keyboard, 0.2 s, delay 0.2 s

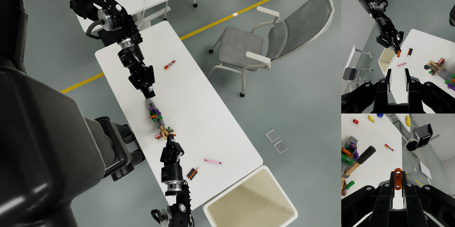R -1 557 33, -4 34 94, 53 -79 31, 12. L -78 465 183, 39 48 -79, -65 75 14, 27. Camera 846, 0 97 23, 100 0 0

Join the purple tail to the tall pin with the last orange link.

R> a15 r16 w19 i6 q1 j2 x12 L> x1
